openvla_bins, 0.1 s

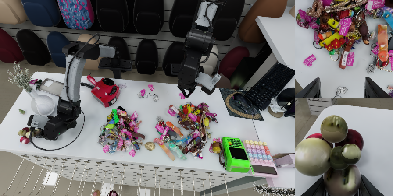R -498 159 754, -91 30 27, -12 -84 54, 37. L 179 -29 698, 14 64 75, -55 68 -48, 49. Camera 748, 4 -57 -82

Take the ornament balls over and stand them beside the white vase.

128 128 129 128 128 128 76 128 128 128 128 128 128 129
